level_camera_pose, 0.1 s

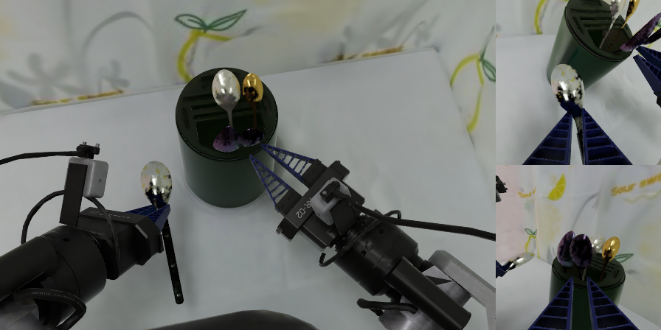R 22 666 262, -75 -7 66, 66 -12 74, 20. L -113 693 194, 45 64 62, 89 -39 -24, 14. Camera 878, 1 94 35, 100 -1 0
R506667316425493566566488574020 L472673298545564562589461476014

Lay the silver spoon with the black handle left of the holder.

R505666317426493566567488573019 L472679295546568557588457479000
